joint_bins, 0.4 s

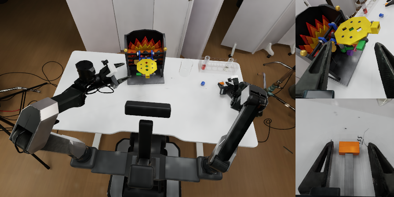R joints -24 140 -52 -57 34 -19, 498 -452 18, 88 22 -42, 25 -97 1, 46. L joints -22 83 -46 -24 -27 27, 307 121 315, 63 -76 -18, -76 -54 -38, 58. Camera -163 -15 902, 50 3 -87, 8 -100 1

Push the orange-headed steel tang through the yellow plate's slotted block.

128 129 124 132 129 128 8 128 128 128 128 128 128 158
